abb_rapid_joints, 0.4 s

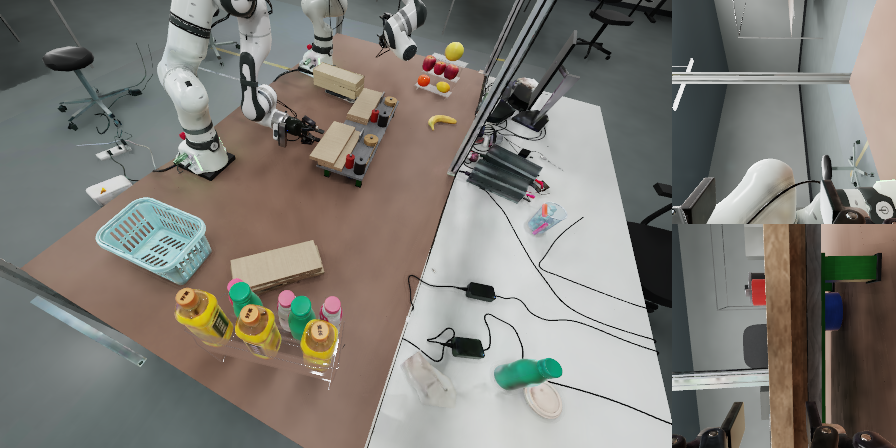R joints 63 28 4 -152 -119 93 -91, 382 -217 107, 99 11 -7, -7 -1 -100, 46. L joints -52 33 25 -95 25 44 -57, 362 456 352, -68 73 -5, 3 -3 -100, 74. Camera 857 -1146 874, -21 55 -81, 89 44 7
T_ROB_R: MoveAbsJ [62.7,27.8,4.0,-152.3,-118.8,93.0,-90.7], vmax, fine, tool0;
T_ROB_R: g_MoveTo 45.9;
T_ROB_L: MoveAbsJ [-51.6,32.8,24.5,-94.5,25.2,44.3,-57.0], vmax, fine, tool0;
T_ROB_L: g_MoveTo 73.6;

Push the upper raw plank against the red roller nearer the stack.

T_ROB_R: MoveAbsJ [62.9,22.7,4.6,-154.9,-117.5,94.2,-92.8], vmax, fine, tool0;
T_ROB_R: g_MoveTo 46.2;
